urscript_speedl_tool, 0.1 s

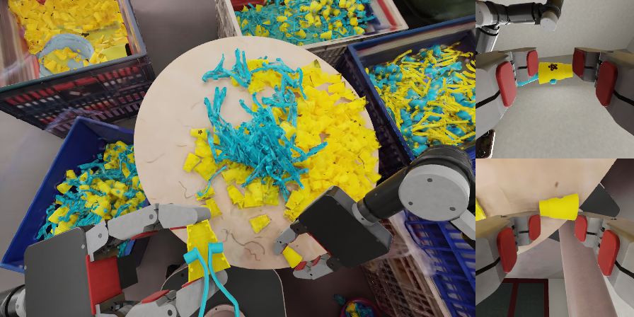R 192 647 -89, -30 86 -41, 66 -12 -74, 51. L -11 273 -24, 87 -41 28, -30 0 95, 51. Camera 668, 8 96 28, 100 -9 0

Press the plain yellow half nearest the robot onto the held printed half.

speedl(in_tool([-0.008, -0.007, -0.032, 0.00, -0.01, 0.10]), a=5) # right
rq_move(135) # right
speedl(in_tool([0.000, 0.000, 0.000, 0.00, 0.00, 0.00]), a=5) # left
rq_move(133) # left
